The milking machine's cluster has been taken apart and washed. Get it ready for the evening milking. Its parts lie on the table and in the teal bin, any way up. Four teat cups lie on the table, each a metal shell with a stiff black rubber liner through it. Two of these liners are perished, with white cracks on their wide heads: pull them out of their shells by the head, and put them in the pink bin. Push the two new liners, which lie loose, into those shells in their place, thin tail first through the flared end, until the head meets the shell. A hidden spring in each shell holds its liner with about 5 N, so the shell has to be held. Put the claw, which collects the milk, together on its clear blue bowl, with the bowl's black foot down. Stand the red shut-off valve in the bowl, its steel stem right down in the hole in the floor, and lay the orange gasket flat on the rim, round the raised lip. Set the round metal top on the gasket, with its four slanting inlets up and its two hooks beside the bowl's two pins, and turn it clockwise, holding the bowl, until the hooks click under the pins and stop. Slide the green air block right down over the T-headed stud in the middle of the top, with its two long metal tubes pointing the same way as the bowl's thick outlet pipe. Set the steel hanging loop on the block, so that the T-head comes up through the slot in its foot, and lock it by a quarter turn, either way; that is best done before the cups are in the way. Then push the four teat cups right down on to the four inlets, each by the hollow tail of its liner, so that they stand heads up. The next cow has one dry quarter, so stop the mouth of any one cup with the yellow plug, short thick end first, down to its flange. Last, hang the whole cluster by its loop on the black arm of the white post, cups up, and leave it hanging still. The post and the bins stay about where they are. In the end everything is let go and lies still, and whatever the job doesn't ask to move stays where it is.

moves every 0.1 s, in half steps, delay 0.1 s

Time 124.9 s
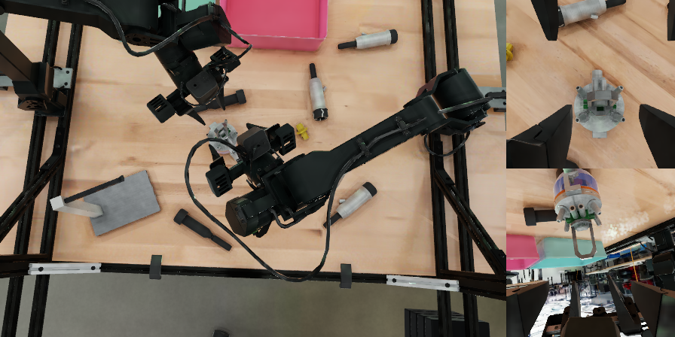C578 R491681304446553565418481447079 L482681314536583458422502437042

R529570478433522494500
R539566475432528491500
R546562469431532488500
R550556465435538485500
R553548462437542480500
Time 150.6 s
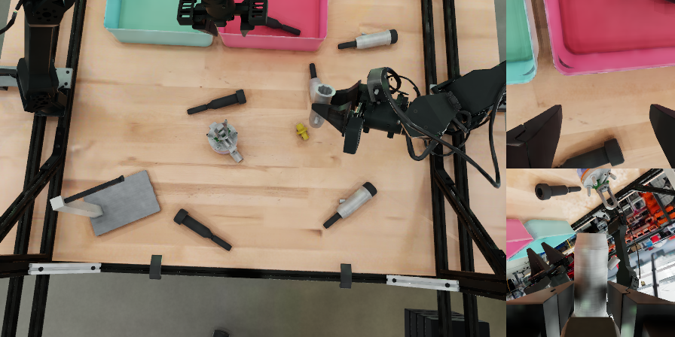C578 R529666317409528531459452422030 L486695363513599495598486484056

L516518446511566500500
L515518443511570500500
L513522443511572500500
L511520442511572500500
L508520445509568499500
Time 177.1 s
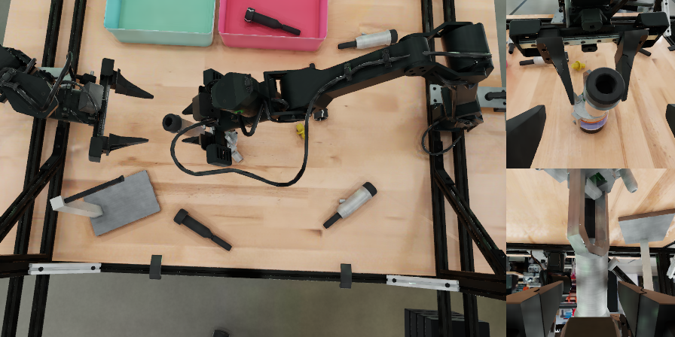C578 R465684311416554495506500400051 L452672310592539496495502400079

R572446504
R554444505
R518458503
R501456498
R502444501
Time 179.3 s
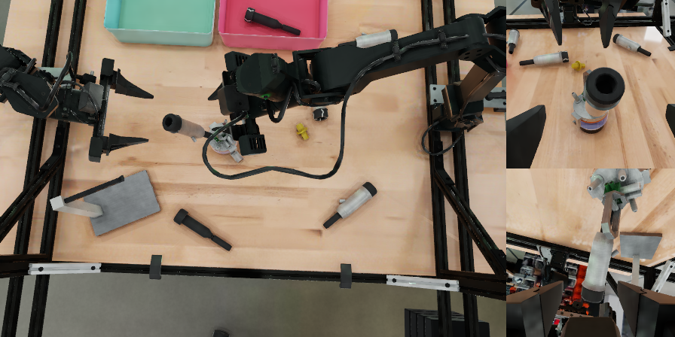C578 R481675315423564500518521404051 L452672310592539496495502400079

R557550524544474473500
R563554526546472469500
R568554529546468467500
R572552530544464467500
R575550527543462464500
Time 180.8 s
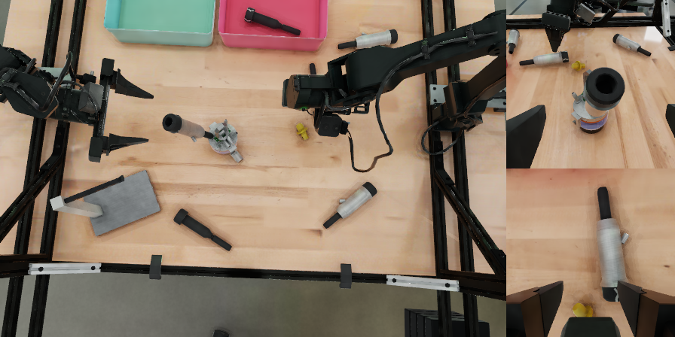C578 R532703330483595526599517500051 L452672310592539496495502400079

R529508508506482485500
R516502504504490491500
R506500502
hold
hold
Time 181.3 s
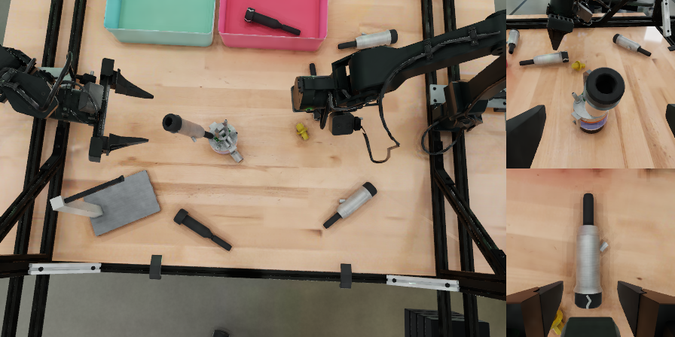C578 R538704331490595528599507511051 L452672310592539496495502400079

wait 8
R498512504
R497522507
R499530508
R499530508
R498520506
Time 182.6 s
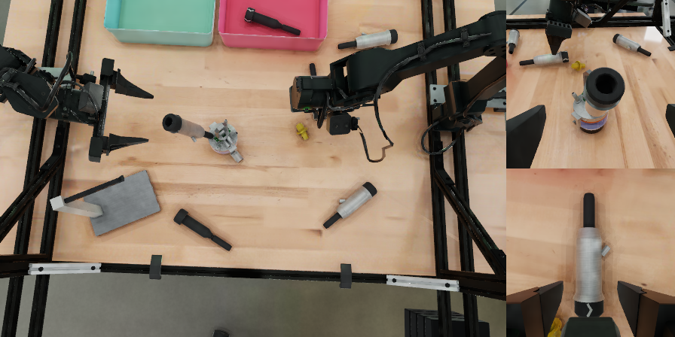C578 R537709332489595528599508511051 L452672310592539496495502400079

R498520506
R499524508500498500500
R498530510
R496528509
R498520506
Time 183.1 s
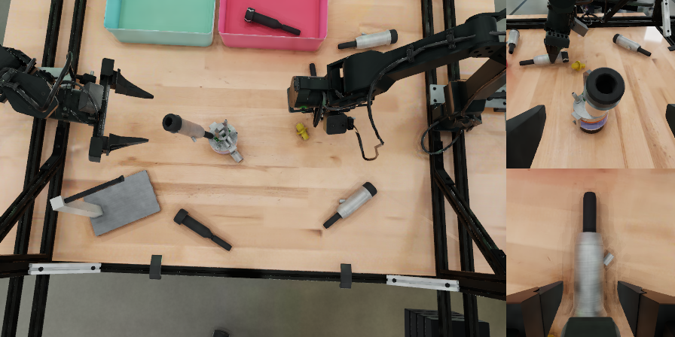C578 R536714334489595528599508512051 L452672310592539496495502400079

R500508504500500500460
R500502500500500500460
R500502500500500500461
R501502498500500500471
R503502499500500500471
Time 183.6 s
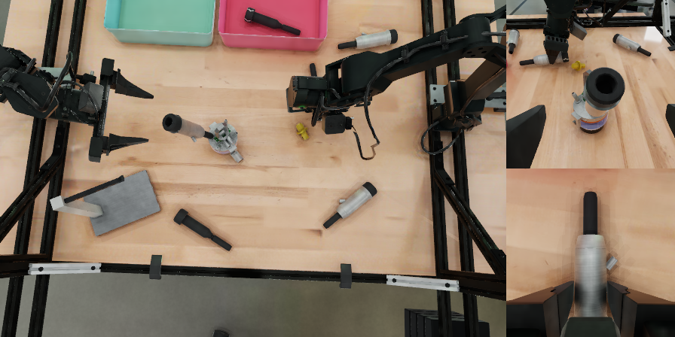C578 R536716335489595529599508512030 L452672310592539496495502400079

R502500501500500500471
R502456501
R504412500
R502404501
R500426500
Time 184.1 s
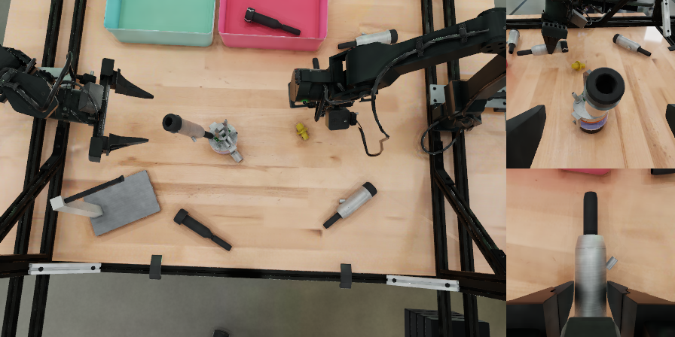C578 R536706335489595528599508512030 L452672310592539496495502400079

R497462501
R499486502
hold
hold
R495496502500504506490
R485492511494516519490
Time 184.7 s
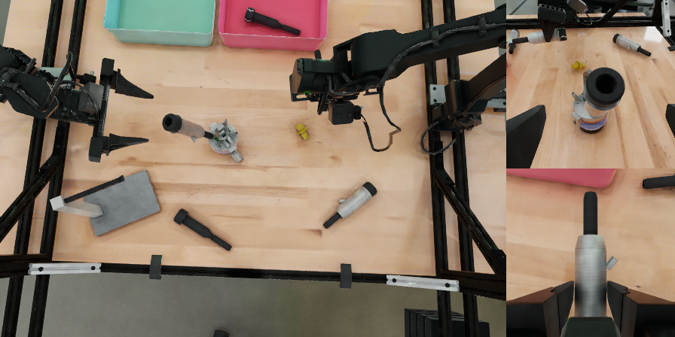C578 R536699335489595528599508512030 L452672310592539496495502400079

R467478523486532538490
R452462536481546555490
R446444545476552568490
R448426556473554575490
R454412563471552579490
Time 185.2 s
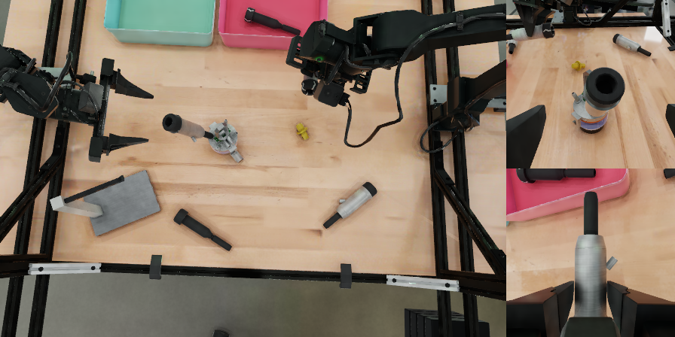C578 R527690344459588524585546476030 L452672310592539496495502400079

R466402566472548577490
R479402561476540572490
R491408553480532563490
R498424540485522550490
R503452523491512531490
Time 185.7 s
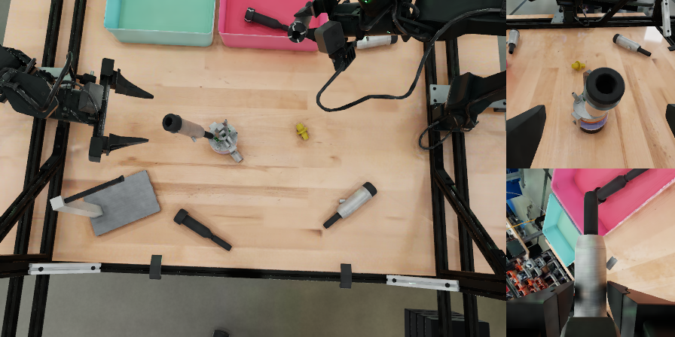C578 R521667359424557531531574440030 L452672310592539496495502400079

R503480508496506514490
R501494503
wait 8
L500498500
L504494500494496500500
L511492500487492501500
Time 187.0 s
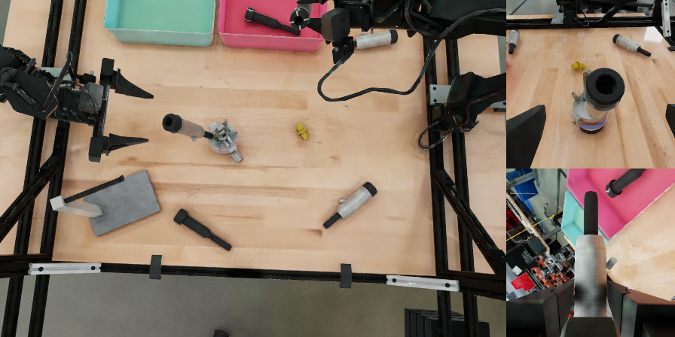C578 R521663361420550533521575437030 L452672310592539496495502400079

L517490501480490500500
L523486503474488500500
L529484504468486499500
L533482505461484499500
L538480507458480497500
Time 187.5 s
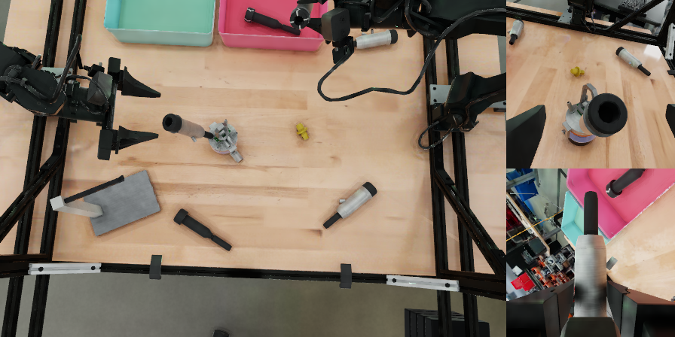C578 R521663361420550533521575437030 L458669310593538498506480402079

L544478510455478498500
L547478511451478497500
L552478515447478497500
L555478519443478496500
L559476525442476493500
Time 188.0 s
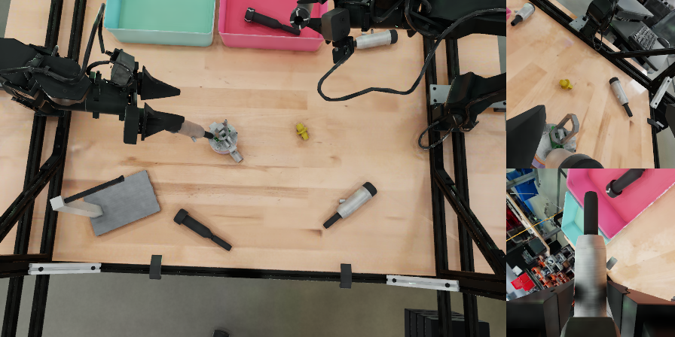C578 R521663361420550533521575437030 L469664313594535501523442422079

L560478528442474493500
L562480533442474493500
L564480538441476490500
L563484542442478489500
L561486545442478489500
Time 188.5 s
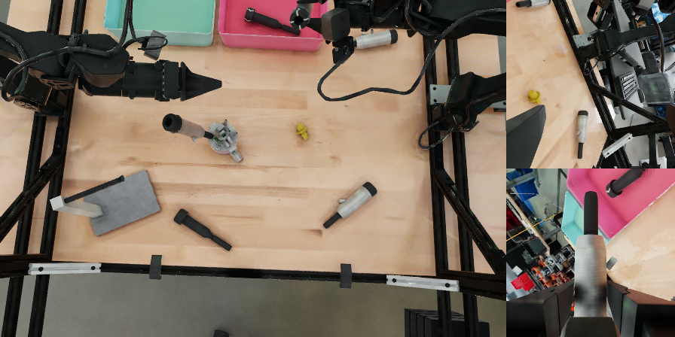C578 R521663361420550533521575437030 L485659321595531507531411467079

L560486549445480487500
L558490553446480488500
L554492553448482489500
L549494553451482488500
L545498554453484487500
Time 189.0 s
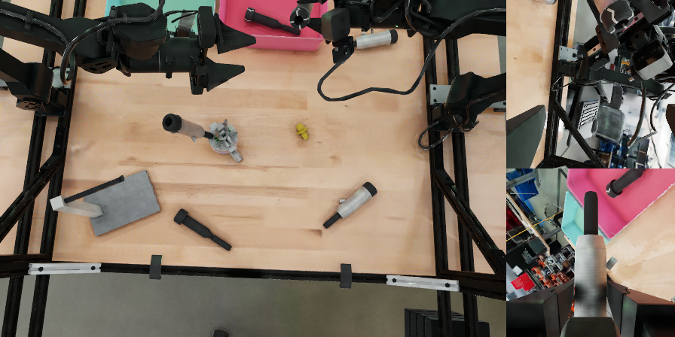C578 R521663361420550533521575437030 L499657333596525512523404517079

L538500553459486489500
L534498547463488489500
L530502543467490490500
L524502536473492491500
L519502532479494493500
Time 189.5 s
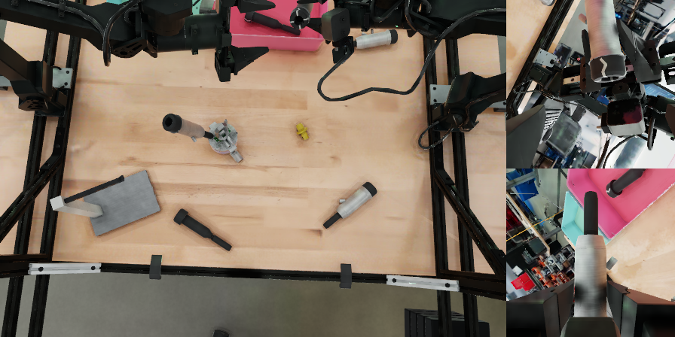C578 R521663361420550533521575437030 L508656345596521517510414550079

L514502523484496496500
L507504514490496498500
L503502503
hold
hold
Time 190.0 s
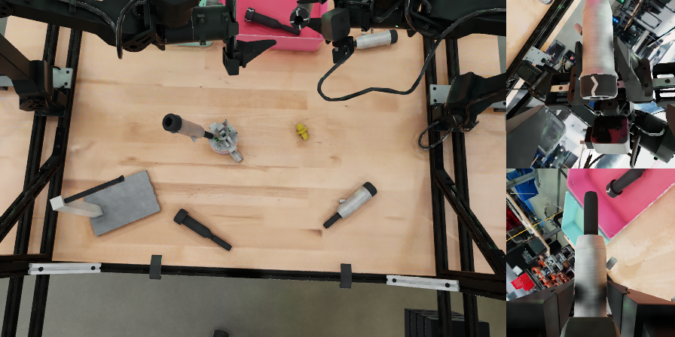C578 R521663361420550533521575437030 L511656349596519518505419558079

hold
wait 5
L513502501500502500481
L523504503501502498481
L527506507501502498488
L526508505
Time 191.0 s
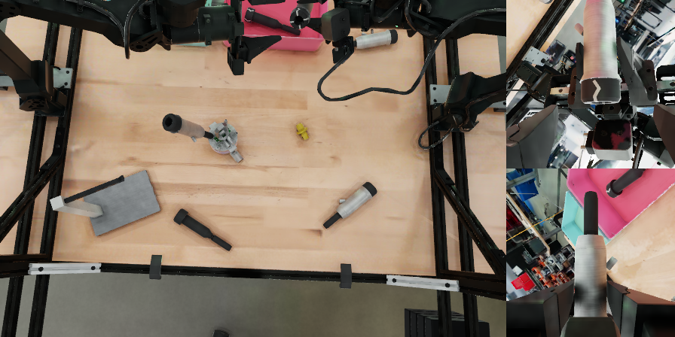C578 R521663361420550533521575437030 L514657349597519518505419558061

L529504504
L528504505
L528502505
L530504506
L524504506
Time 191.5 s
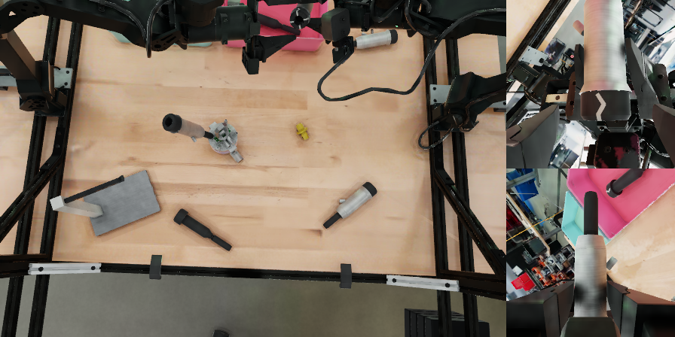C578 R521663361420550533521575437030 L522659350597519517505419558060

L512504503500500500460
L502502501500500500460
L500500500500500500460
L500500500500500500467
L500500500500500500467
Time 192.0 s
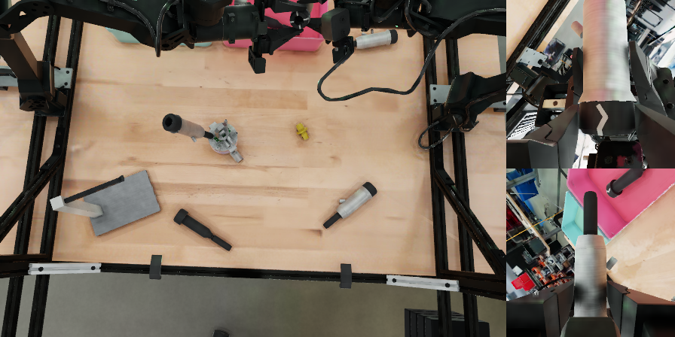C578 R521663361420550533521575437030 L523660351597519517505419558034

L499500502500500500467
L497492488
L492484477
L483464452
L474448433
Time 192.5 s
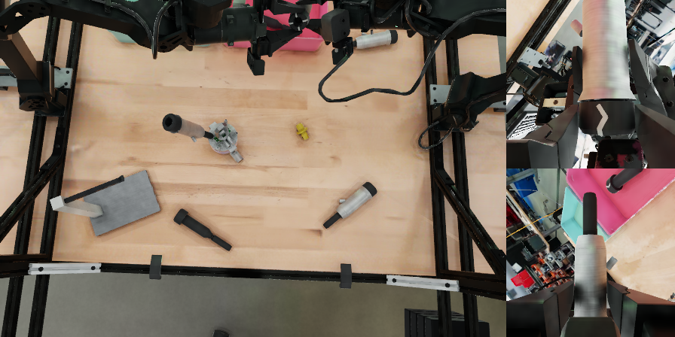C578 R521662360419549531521575437030 L522657348596520518506418558034

R505506504 L471438418
L471444425498500499490
L472444427
L473444426
L481448453
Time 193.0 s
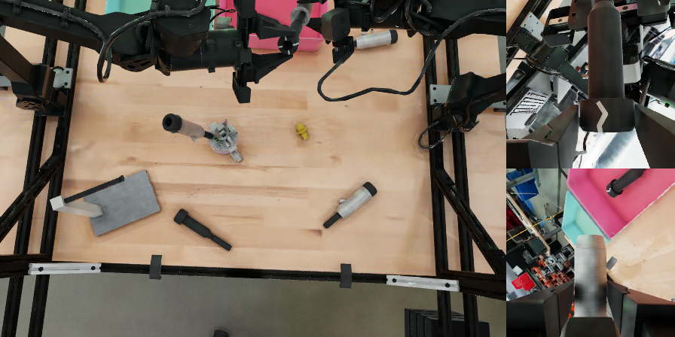C578 R521663361420550533521575437030 L516644329597519517506418558034

L490454478
L497474497
L498488499
hold
hold
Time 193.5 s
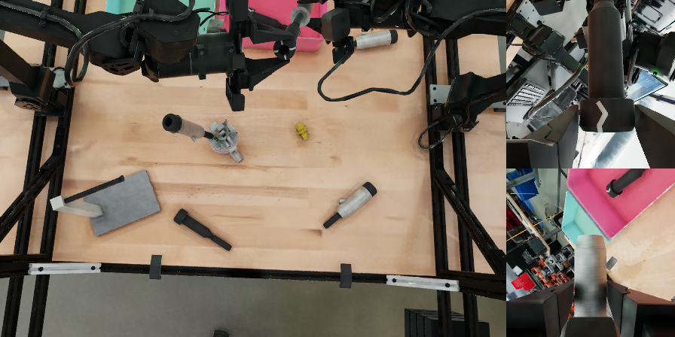C578 R521663361420550533521575437030 L514636324597518517506418557034

hold
L498500506501500503490
L489506521511500509490
L475506539523500518490
L461514555533500529490
L444516565537502535490
L432518569540506539490
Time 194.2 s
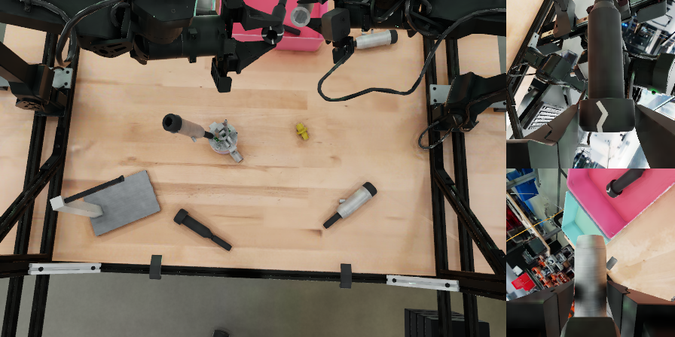C578 R521663361420550533521575437030 L508638333593530521519412543034

L422522567541508541490
L418524561539510542490
L417524552533512540490
L425520540525512534490
L439516526517510527490
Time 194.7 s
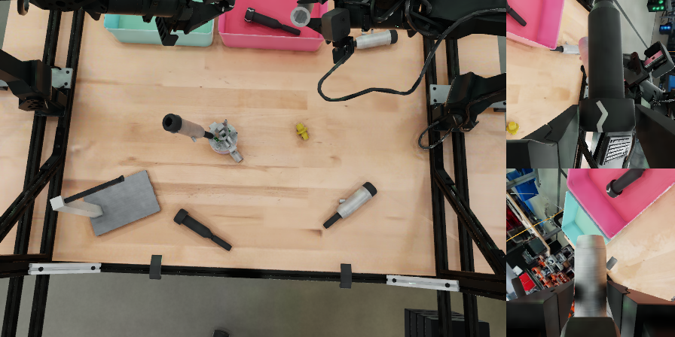C578 R521663361420550533521575437030 L488643349581553526552415512034

L461510514510506517490
L484504506504502506490
hold
hold
hold
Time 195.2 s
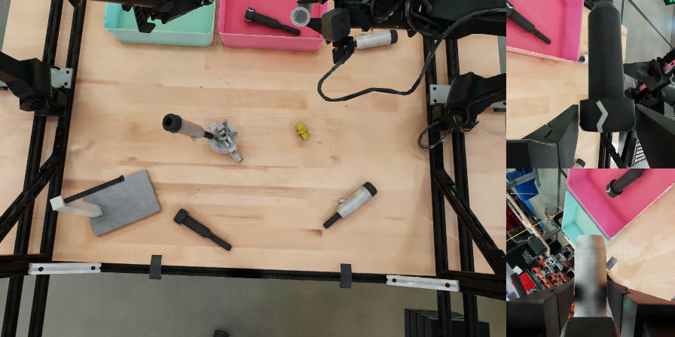C578 R521663361420550533521575437030 L481644352577559526560420505034

hold
L500502500502500501490
L506504502505504504490
L512512507509506508490
L521516513513510510490
L525522517518512514490
L528530525521514517490
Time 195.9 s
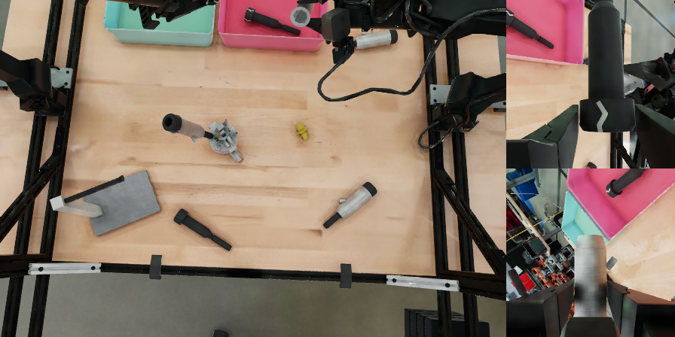C578 R522663361420550533521575437030 L483646354575561526564423497034

L533534525524520521490
L536540533525522523490
L540544534527524524490
L539550540528526525490
L540556545530528528490
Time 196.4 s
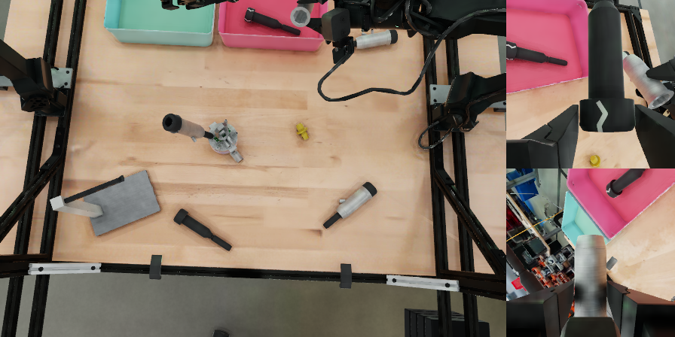C578 R522663361420550533521575437030 L492657363566570526574442466034

L539562547530532528490
L536566548528534527490
L533570551527534529490
L529574554527536529490
L528576553523536527490
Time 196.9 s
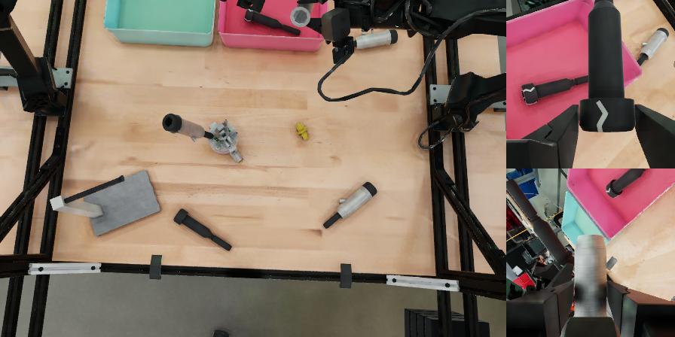C578 R522663361420550533521575437030 L500672374557578525571469437034

L523580553521536526490
L519578552520536524490
L514582549519536523490
L511578546517536522490
L507574544515534521490
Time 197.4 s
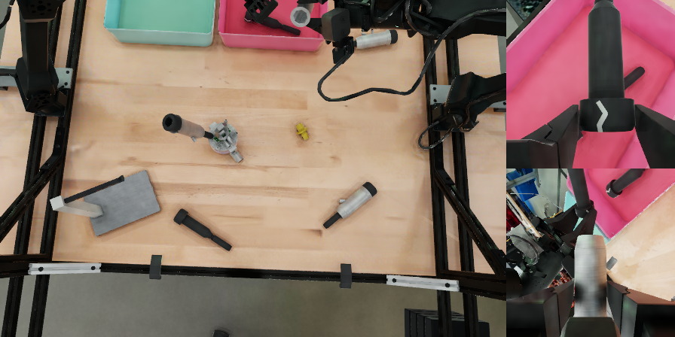C578 R522663361420550533521575437030 L504692387547586521550494414034

L504570543514532519490
L500566535511528515490
L499558532508524512490
L499548528506522511490
L500540520507518509490
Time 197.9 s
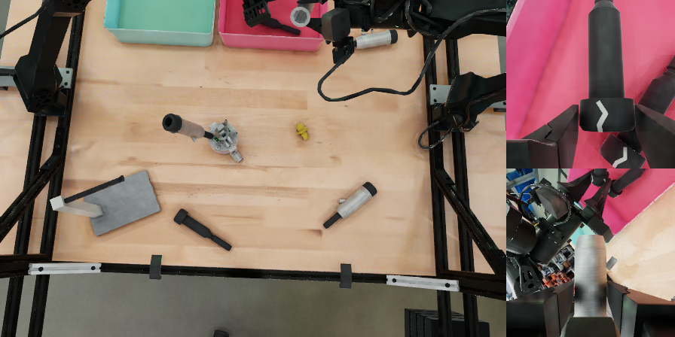C578 R522663361420550533521575437030 L505709397540590517525507403034

L498530514504514506490
L499518508503508503490
L501506503
hold
hold
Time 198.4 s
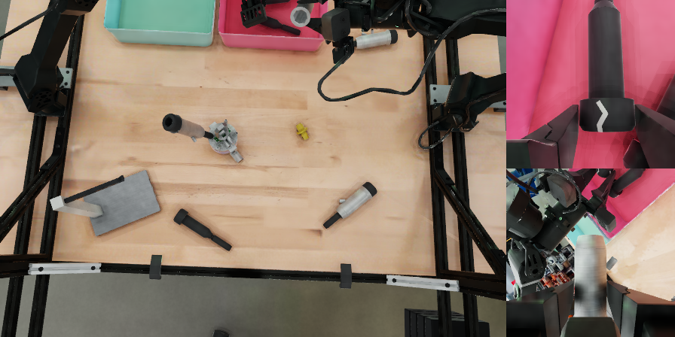C578 R521663361420550533521575437030 L505713399539591516518510402034

hold
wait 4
L500500500500500500515
L500500500500500500515
L498500499500500500513
hold
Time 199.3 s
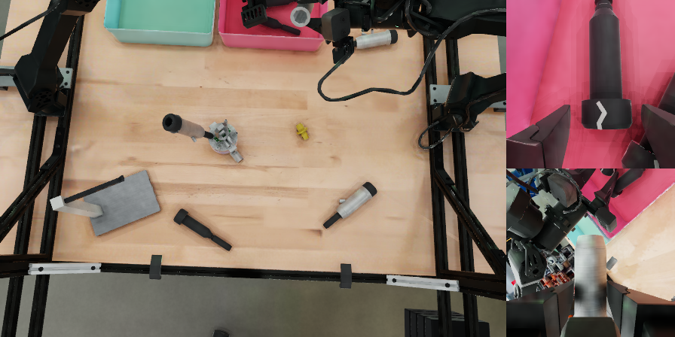C578 R521663361420550533521575437030 L505713399538591516518510402046

hold
hold
hold
L484470496
L470440489
L477438493500500500510
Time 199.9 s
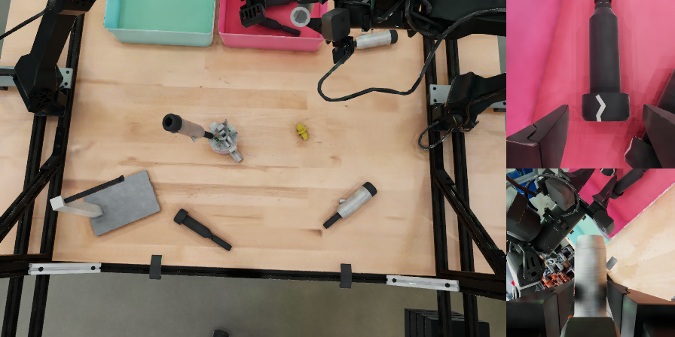C578 R522663361420550533521575437030 L503710398538591516518510402047

L492454494500500500510
L499480497499500502506
L500490500
hold
hold
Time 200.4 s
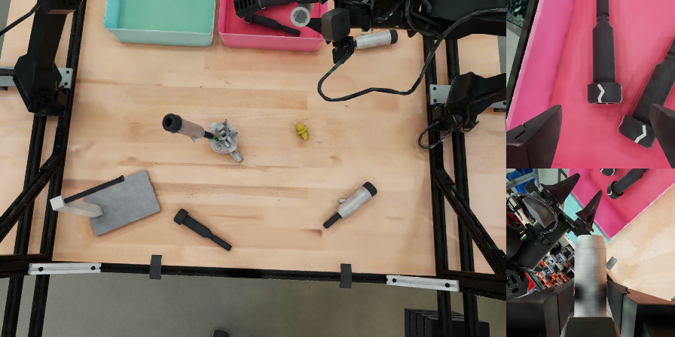C578 R522663361420550533521575437030 L501701398538591516518510402057

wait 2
L516464463502504496500
L544380375502510490500
L547312301502518486500
L525330324502516486500
L501420416500506494500
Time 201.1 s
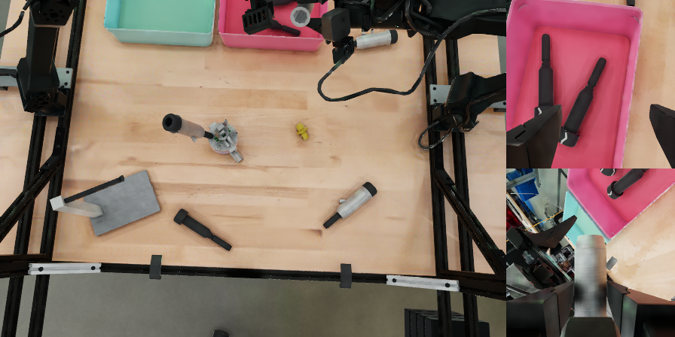C578 R522663361420550533521575437030 L509677371546588514510510401057

L496488490
L498506506
hold
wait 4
L501506487499502502500
L503512456498508504500
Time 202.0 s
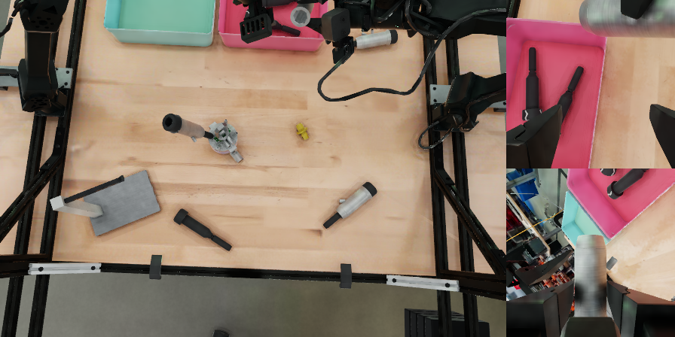C578 R522663361420550533521575437030 L509671366546587514509511401057

L503526410497514507500
L499538369496518509500
L488548334496524514500
L471554312497528516500
L448560300497532516500
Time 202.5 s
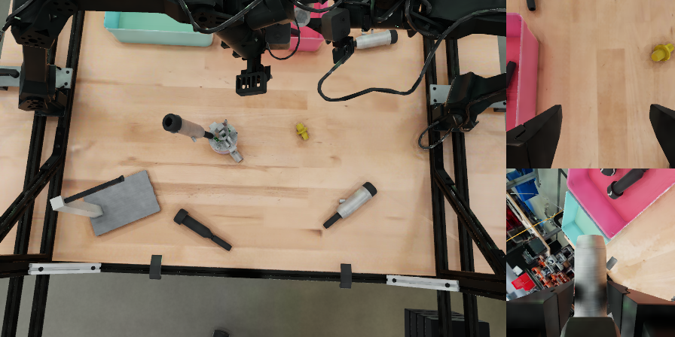C578 R522663361420550533521575437030 L507680336540591505493508401057

L424564299499534517500
L403564307503534519500
L386562324506534518500
L376558346506532516500
L375554374507530514500
